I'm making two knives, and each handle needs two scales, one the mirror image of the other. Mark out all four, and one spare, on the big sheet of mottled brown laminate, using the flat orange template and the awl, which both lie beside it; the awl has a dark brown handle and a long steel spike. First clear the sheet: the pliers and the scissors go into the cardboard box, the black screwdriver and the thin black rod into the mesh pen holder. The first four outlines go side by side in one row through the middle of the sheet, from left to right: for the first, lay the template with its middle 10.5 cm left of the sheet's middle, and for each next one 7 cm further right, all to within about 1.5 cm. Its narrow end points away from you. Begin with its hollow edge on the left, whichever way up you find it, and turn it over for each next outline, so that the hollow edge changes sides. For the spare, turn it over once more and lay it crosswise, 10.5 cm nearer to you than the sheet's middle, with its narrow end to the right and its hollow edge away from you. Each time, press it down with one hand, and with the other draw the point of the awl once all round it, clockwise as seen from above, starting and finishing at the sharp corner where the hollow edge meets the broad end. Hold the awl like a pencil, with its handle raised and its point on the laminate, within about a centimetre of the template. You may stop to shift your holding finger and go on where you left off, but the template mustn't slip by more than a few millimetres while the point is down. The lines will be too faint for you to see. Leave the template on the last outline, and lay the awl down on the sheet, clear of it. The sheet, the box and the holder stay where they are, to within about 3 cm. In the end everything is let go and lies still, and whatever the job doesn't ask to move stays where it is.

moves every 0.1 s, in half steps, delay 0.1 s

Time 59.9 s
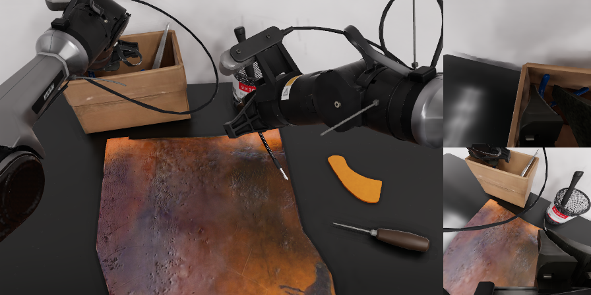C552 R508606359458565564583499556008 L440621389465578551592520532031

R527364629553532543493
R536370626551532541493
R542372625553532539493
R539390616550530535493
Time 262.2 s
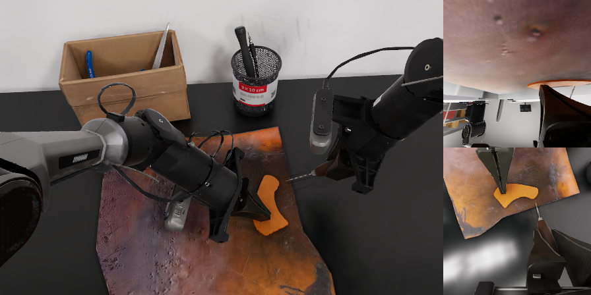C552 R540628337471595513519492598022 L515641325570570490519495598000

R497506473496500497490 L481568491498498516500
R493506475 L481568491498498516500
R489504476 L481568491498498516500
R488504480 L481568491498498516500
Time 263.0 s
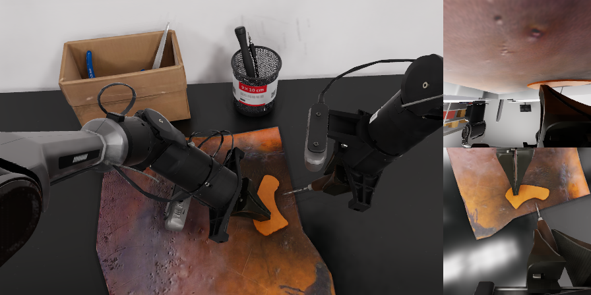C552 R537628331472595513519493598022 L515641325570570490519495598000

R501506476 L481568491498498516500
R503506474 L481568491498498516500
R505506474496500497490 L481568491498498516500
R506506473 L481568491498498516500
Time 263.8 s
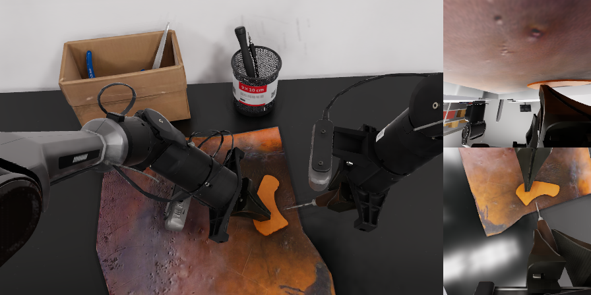C552 R539628324473595513520493598022 L515641325570570490519495598000

R519506480 L481568491498498516500
R521506481 L481568491498498516500
R521506481 L481568491498498516500
R517506480 L481568491498498516500
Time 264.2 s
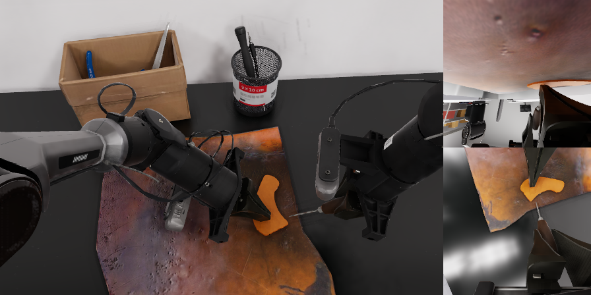C552 R541628321473596512519493598022 L515641325570570490519495598000

R509506477496500497490 L481568491498498516500
R505506478 L481568491498498516500
R503504480 L481568491498498516500
R501504480 L481568491498498516500
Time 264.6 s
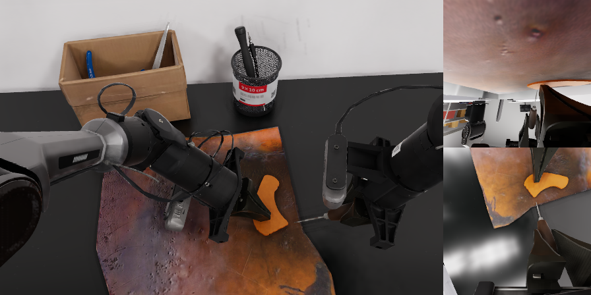C552 R542628319474596512519493598022 L515641325570570490519495598000

R494500485 L481568491498498516500
R485496488 L481568491498498516500
R489496492 L481568491498498516500
R495502495 L481568491498498516500
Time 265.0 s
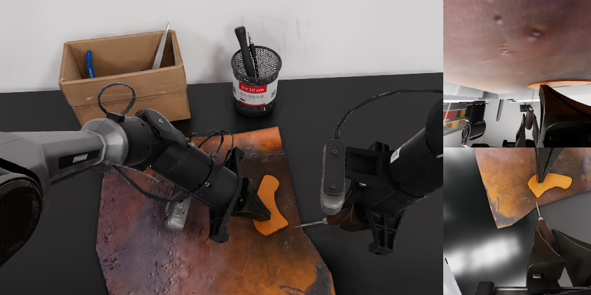C552 R540627317475596512519493598022 L515641325570570490519495598000

R499508496 L481568491498498516500
R501510496 L481568491498498516500
R501508496 L481568491498498516500
R501508496 L481568491498498516500
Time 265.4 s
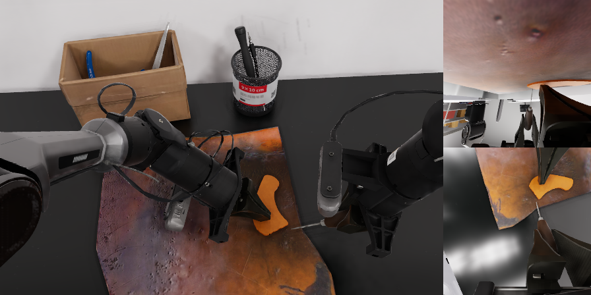C552 R540627317475596512518493598022 L515641325570570490519495598000

R500508498 L481568491498498516500
R500508498 L481568491498498516500
R500508498 L481568491498498516500
R500508498 L481568491498498516500
R500508498 L481568491498498516500
R500508498 L481568491498498516500
R500506498 L481568491498498516500
R500506498 L481568491498498516500
R501492496 L481568491498498516500
R503478496 L481568491498498516500
R503468496 L496520499498498516500
R500460498 L511470506498498516500
R516444498 L510462501496498516500
R533432496 L506452499499500510500
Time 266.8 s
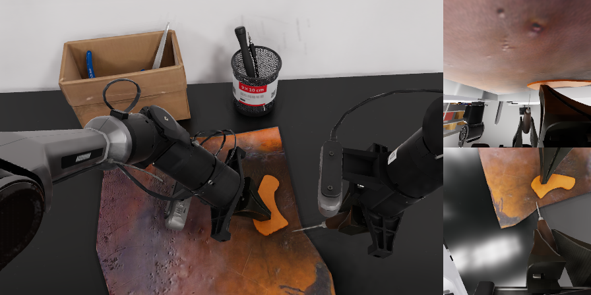C552 R541625316475596509518495598022 L515641325565575490518498598000

R557418495508504501490 L489444505502496500514
R571410495510506501490 L475434509505494495507
R565434527522528501490 L437428518505484493509
R555462558534550502490 L402428525505476493500
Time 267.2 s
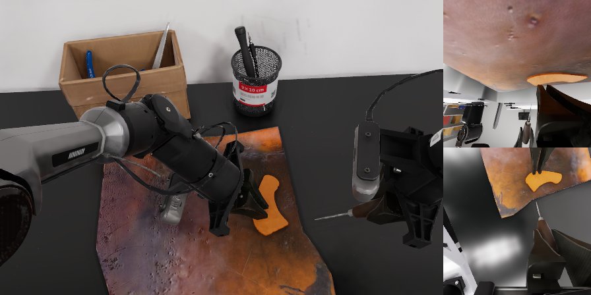C552 R550615315475596514523492597022 L511635325564577492515498599008

R540492596542566505490 L376432526505468491514
R530506621545572510490 L366436525505464491510
R519514634548570518490 L361444514505462491515
R508522636547566524490 L360450508505458491510
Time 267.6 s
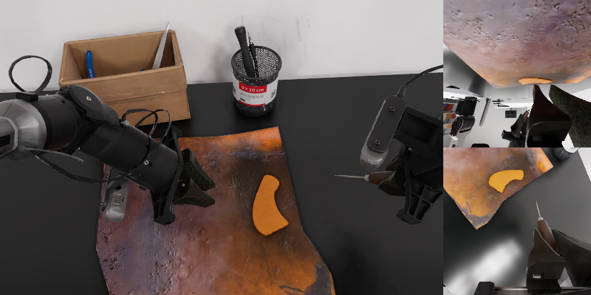C552 R556619331483589542557475578022 L488629329566575506494497600026

R495526630548558533490 L362454494507458493514
R485524627549552539490 L364458488507456493510
R471526615548546549490 L381462482509458495512
R462528606547542557490 L396466480509462495507
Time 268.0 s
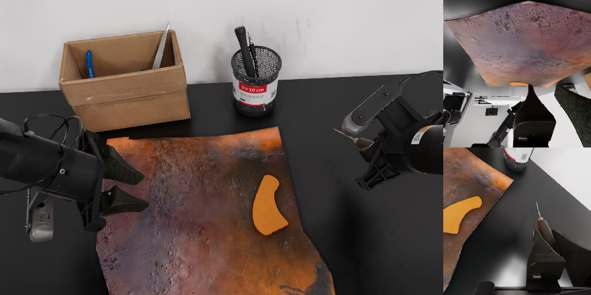C552 R555628350486574565582472550022 L465625326564574522470498595043

R451534584540532564490 L426470482508472497506
R447538566536524565490 L447472487508478497500
R458532543526514550490 L474474497508488497500
R470524526517508537490 L489476505508494497500
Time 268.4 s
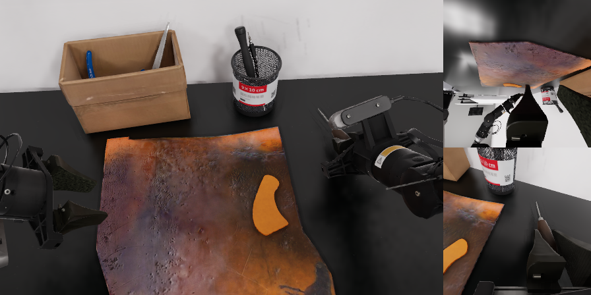C552 R548639360478557579595494531022 L455623322561573531457497590049

R484512518512504518490 L497478508506498499500
R488506515509500509490 L501480508506498499500
R492498511507500505490 L501480508506498499500
R495496509 L501480508506498499500
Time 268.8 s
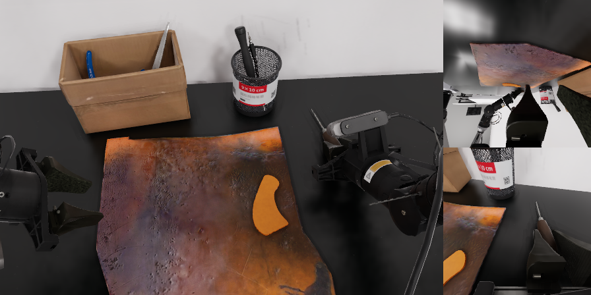C552 R547642362476551583596499529022 L455623322561573532457496590049

R495498505500500502525 L501482508
R496498503500500500525 L501488506
R496498503500500500520 L499492504
R495490505 L499494504
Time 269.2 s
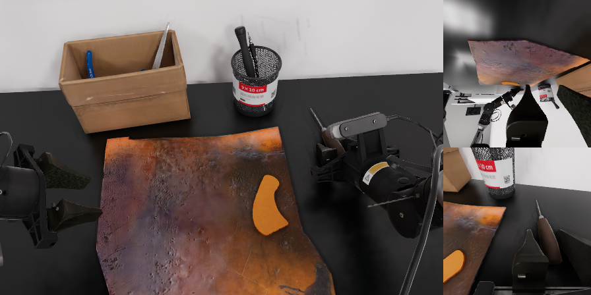C552 R546643361476551582596499529046 L455621322561572534457495590049

R497492506 L500496502
R497492506
R499492506
R499492504
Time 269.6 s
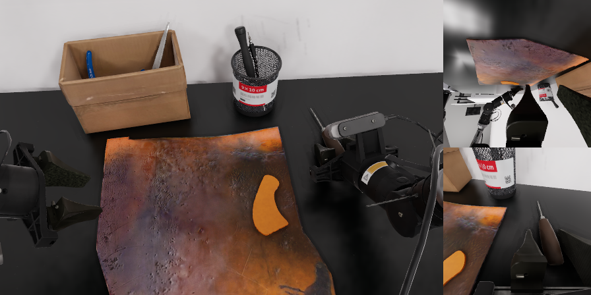C552 R546643362475551582596499529046 L455621323561572534456494590049

R499492504
R500476502502500502506
R500458502502500502506
R500450502502500500507
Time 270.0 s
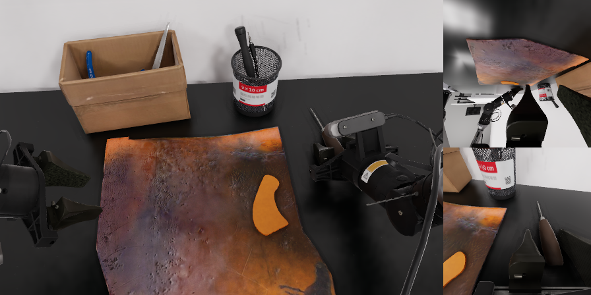C552 R546641362475551582596499529051 L455621323561572534457494590049

R502452500
R502472498
R504486499
R504494499
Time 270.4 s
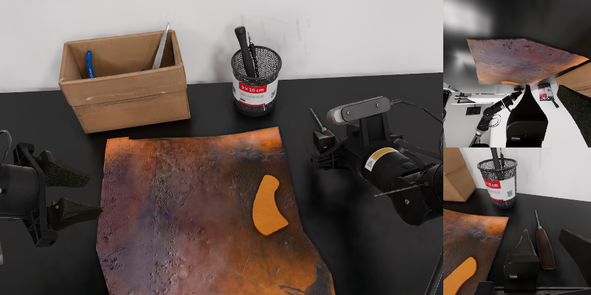C552 R545635362475551583596499529055 L455621323561572534457494590049

R504496499
R504496501
R504496501
R504496501
R504498501
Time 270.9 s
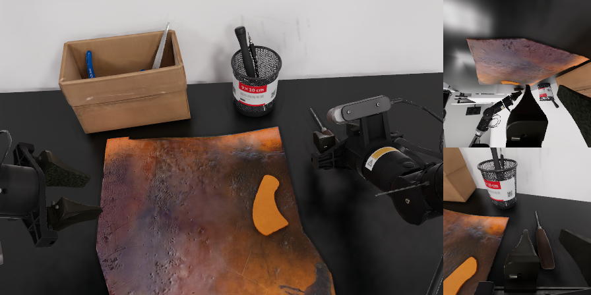C552 R545635362475551583596499529055 L455621323561572534457494590049

hold
hold
hold
hold
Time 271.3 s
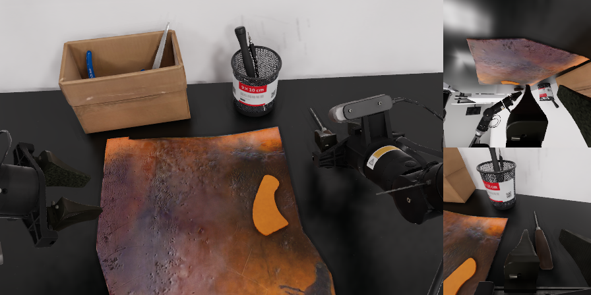C552 R546634362476551583596499529055 L455621323561572534457494590049

hold
R485480492494498503500
R471458488487496504500
R434456467469492504506
R402464451455490502506
R386482429444488497507
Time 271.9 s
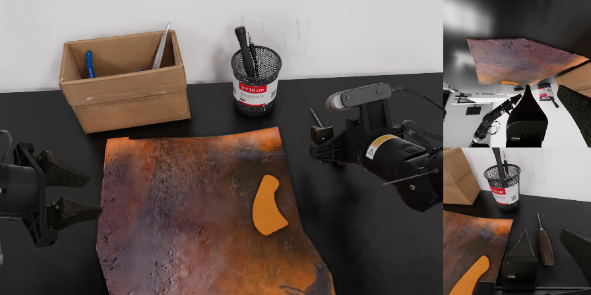C552 R539629359473561575595504531061 L455621323561572534457494590049

R390496413439490490505
R407504397438492484507
R422508389437498476505
R442512389440498468506
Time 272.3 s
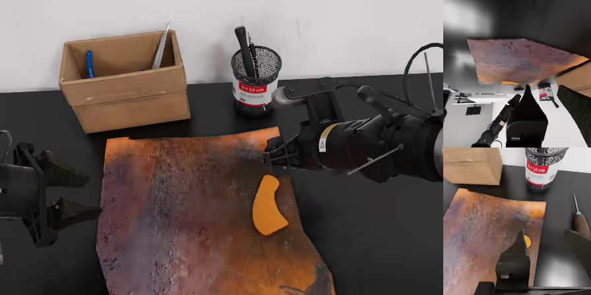C552 R522628343475584548594509534069 L455621323561572534457494590049

R454518389442500464500
R473534416454502468500
R485548442463504473500
R496538471480504483500
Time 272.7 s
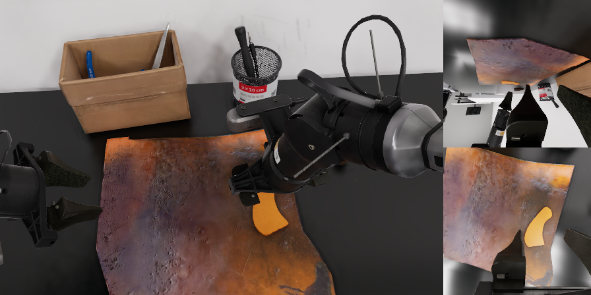C552 R516631329490597524595502532073 L455621323561572534457494590049

R498522488489502491500
R497510494
R494506497
R494506497
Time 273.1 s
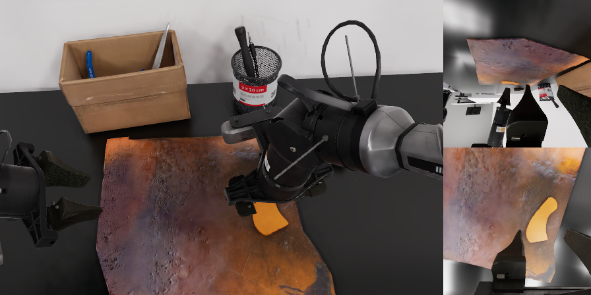C552 R516633328493598520595500531073 L455621323561572534457494590049

R494506497
R496504497
R498504498
hold
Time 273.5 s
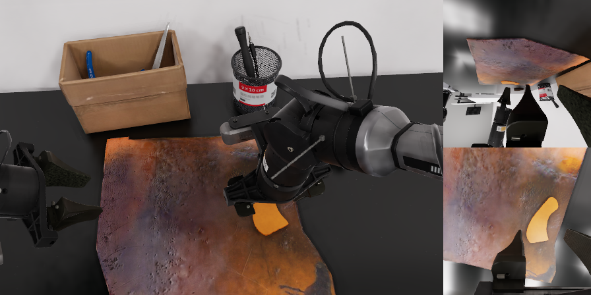C552 R516634328494598520595500531073 L455621323561572534457494590049

hold
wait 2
R500518502500500500495
R498538502500500500495
R498546502
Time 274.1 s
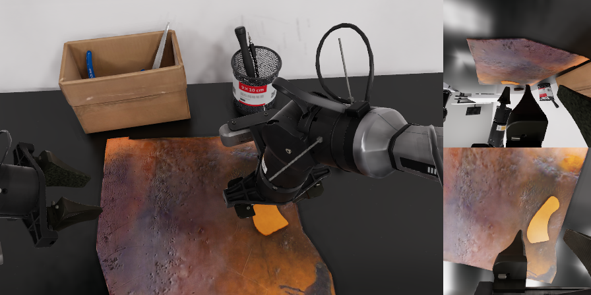C552 R516637328495598519595499531068 L455621323561572534457494590049

R498546500
R498542500
R498540500
R498530502
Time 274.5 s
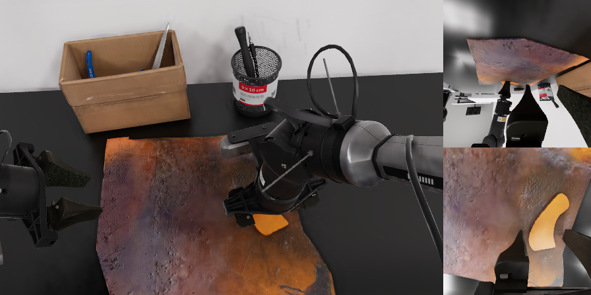C552 R516642328495598519595499531068 L455621323561572534457494590049

R498520500
R503514496
R505510495
R505510495498500500495
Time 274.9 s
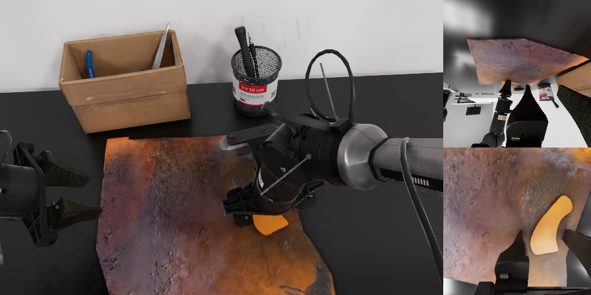C552 R515642329494598520595500531067 L455621323561572534457494590049

R505510495498500500495
R505510495498500500492
R505510493498500500492
R505510493498500500492
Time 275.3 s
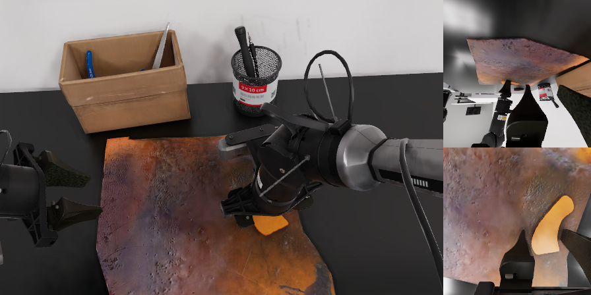C552 R514642328493598521595500531058 L455621323561572534457494590049

R505510495498500500492
R507510495498500498492
R509508495498500498492
R509508495498500498492
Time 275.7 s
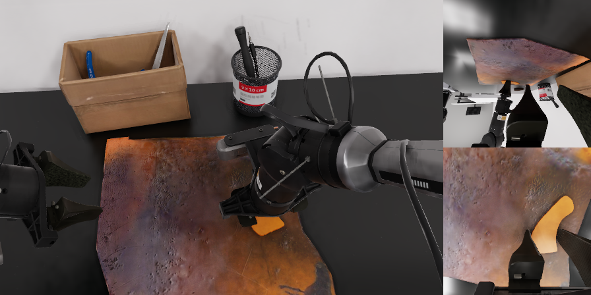C552 R514642328492597521595501531047 L455621323561572534457494590049

R509508495498500498492
R509508495498500498495
R509508495496502497495
R509508495496502497506
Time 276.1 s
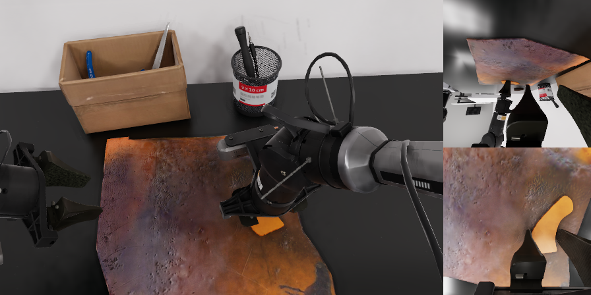C552 R514642328492597521595501532047 L455621323561572534457494590049

R509508495
R506508497
R506508497
R506508497
R506508497
R504506497
R506506497
R506506497
R504506497
R506488497
R506468497
R504438484492512513500
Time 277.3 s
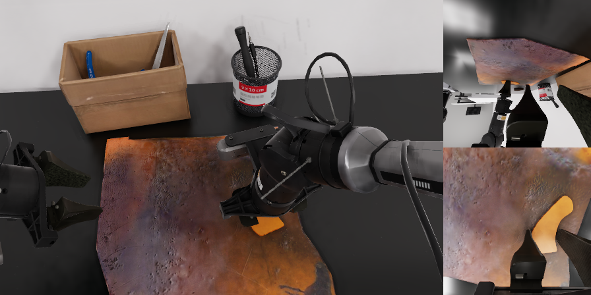C552 R515642328493598520595500531047 L455621323561572534457494590049

R495408473488522533500
R477380463485530552500
R462368455483532564500
R454364450483530568500
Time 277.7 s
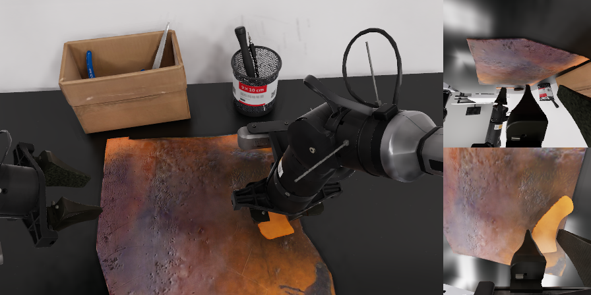C552 R516631321478597511597521514047 L455621323561572534457494590049

R450364447483530570500
R450360449485528571500 L512476500509504495500
R452356453484526573500 L522452499517508492500
R455350460488524573500 L556420491530520484500
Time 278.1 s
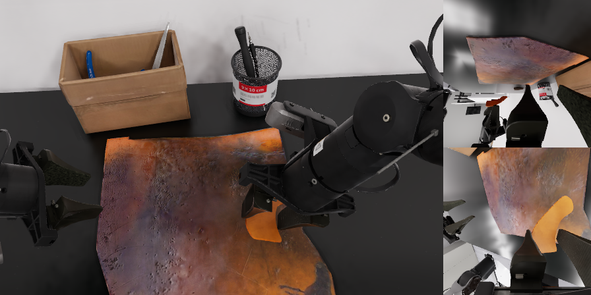C552 R510613311447584506584554491047 L456618323562569536457492590049

R456346464490524573500 L585400483537530477500
R461342471494524574500 L611390470542538471500
R469340474496524576500 L622388462542542469500
R478344483496524574500 L621390451545542468500
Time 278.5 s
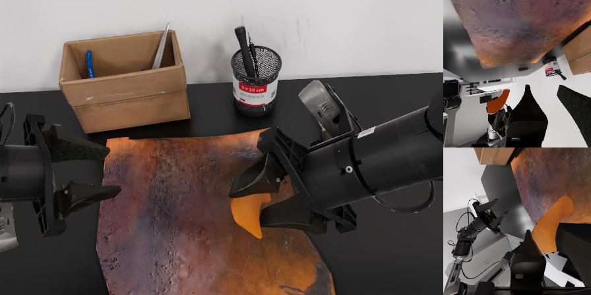C552 R505594306420560510555579473047 L470600321577551538470477593049

R483348488497524570500 L620390447545544466500
R485376494499518556500 L610402446541542467500
R484402496500512546500 L602410449536540468500
R488432498504506529500 L582436462525530475500
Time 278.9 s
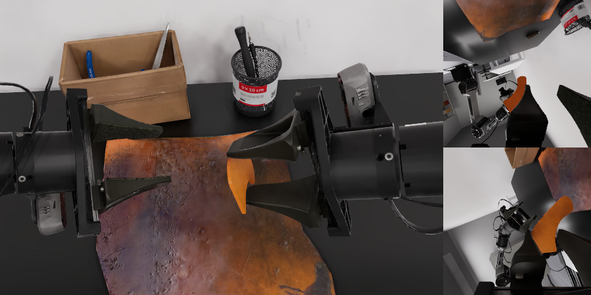C552 R503579305408534519525589462047 L488584313592528527485460591049

R492450497506502517500 L566456476519524480500
R495458495509498509500 L540478489511514489500
R495460493509498507500 L521494495505508495500
R495462493509498507500 L508502497
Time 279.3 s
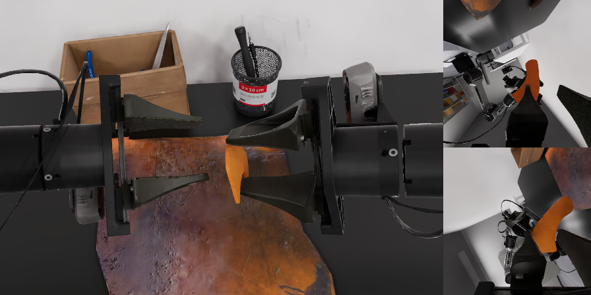C552 R503577305407530521520589460047 L495578310596519521490454588049

R495462493509498507500 L506502499
R495468493509498505500 L506504499
R497476496508498503500 L506504499
R498484498 L506502499
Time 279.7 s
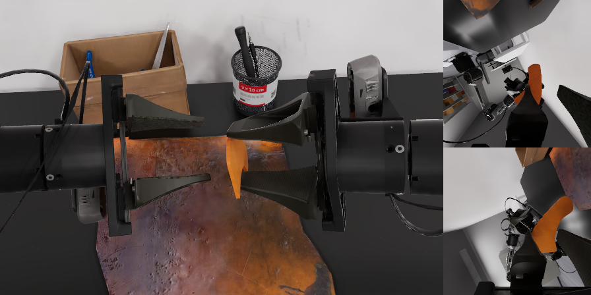C552 R503573305406527522518591463047 L496578310596519520490454588049

R498492500
hold
hold
hold
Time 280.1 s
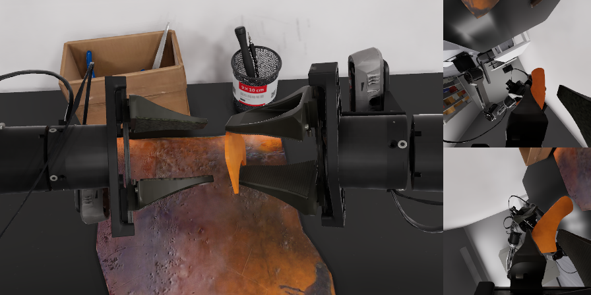C552 R502572305406527522518592464047 L496578310596518520491454588049

hold
L512504504
L525506507498502498500
L535510511
L536512515498500500500
L532510514
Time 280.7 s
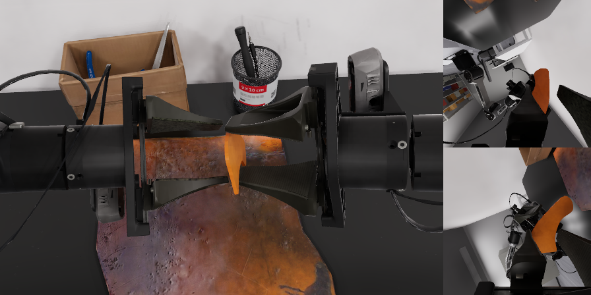C552 R502572305406527522518592464047 L501579310597517517493455589049

L526508514
L515506510
L505506509
L499504508
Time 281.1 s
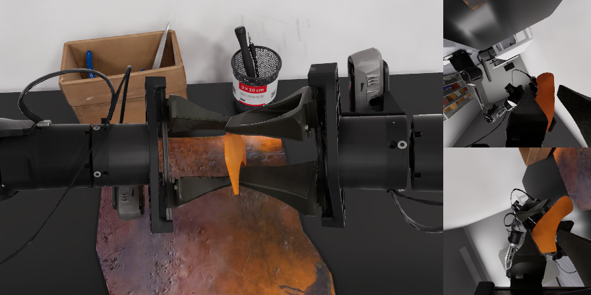C552 R502572305406527522518592464047 L505580311597517516493456589049

L499504506
L499504506500496502460
L499504506500496502460
L497504506500496502465
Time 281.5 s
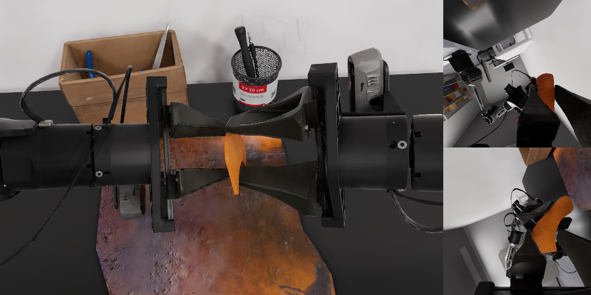C552 R502572305406527522518592464047 L505580311597517517492455589030

L497504504500498500471
L497504504500498500471
L498504502500498500471
L498504502
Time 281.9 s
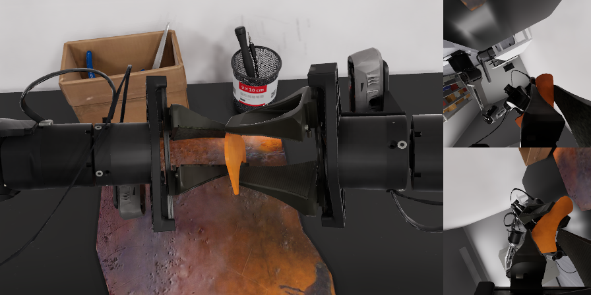C552 R502572305406527522518592464047 L505580311597517517492455589029

L498504502
L498504502
hold
hold
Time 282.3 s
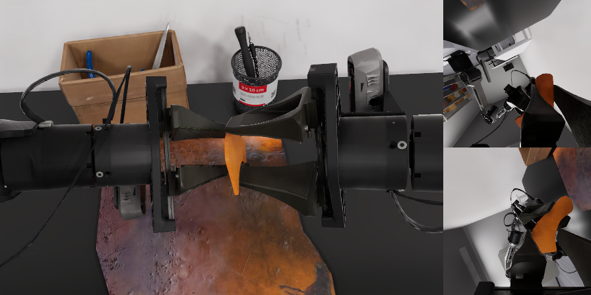C552 R502572305406527521518592464047 L505580311597516517492455589029

hold
R500500500500500502522
R500500500500500502522
R500500500500500500513
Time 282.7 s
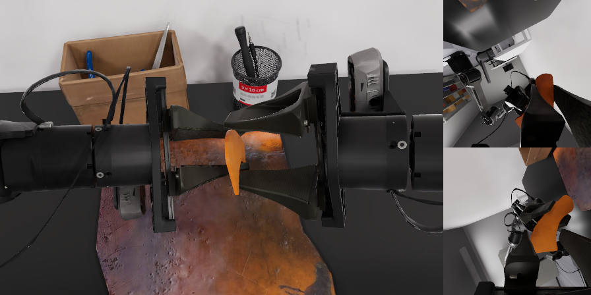C552 R502572305406527522518592464067 L505581312597518519491455589029

L503494496
L503494494
L503494494
L503494496
L503494496
R521498495 L503496496
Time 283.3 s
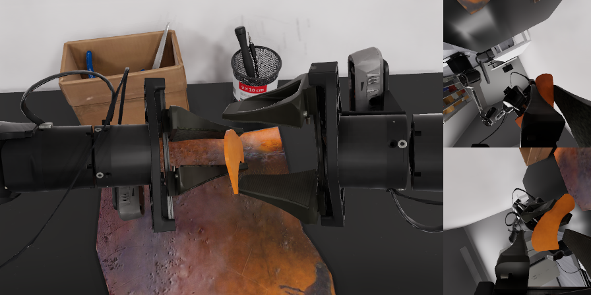C552 R502572305406527522518592464068 L505581312597517519491455589029

R540492491 L500496498
R553490493505502495500 L499506496511502509490
R559492498509504489500 L495514493522504519490
R556526532518514472500 L495542489539512537490
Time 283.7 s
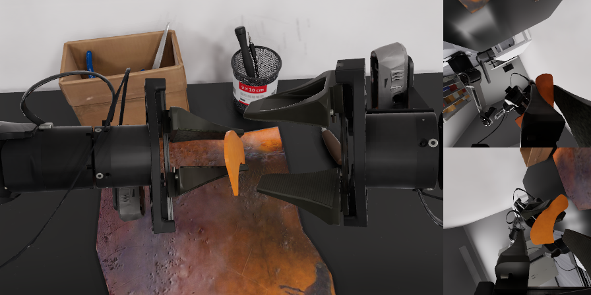C552 R509570304407528523519592467068 L505582311597519518493453588029

R552558561522524456500 L496564483552518549490
R557586588525532445500 L496582481559526558490
R567596606526536441500 L495590479561530558490
R574602611524536441500 L492590483563534559490
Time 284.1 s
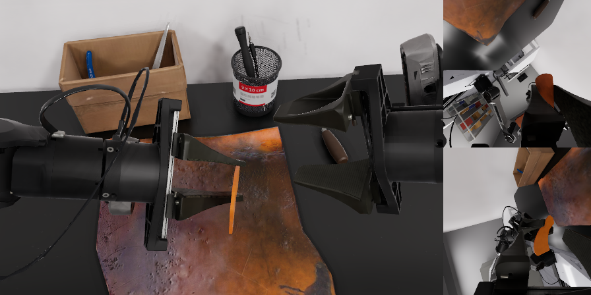C552 R519583315423549540543587476068 L504595307589543512524431568029

R578602609524534443500 L490592487563536559490
R585596606526530441505 L485592490561540556490
R589594603528528439505 L483594492559544556490
R594588599530522437500 L482590496557548554490
